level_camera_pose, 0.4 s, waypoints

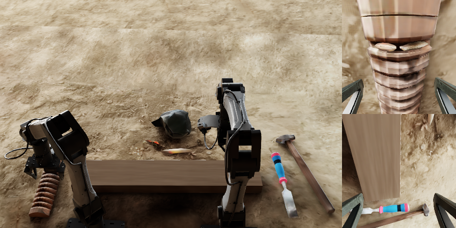R 194 1065 1108, 1 99 15, 1 -15 99, 98. L -461 1224 1069, -2 100 2, 100 2 -3, 98. Camera 1266, 0 65 76, 100 0 0
R549766527501599515501485599098 L385806517498600502600502497098

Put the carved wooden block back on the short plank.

L385809517500600499600500497098
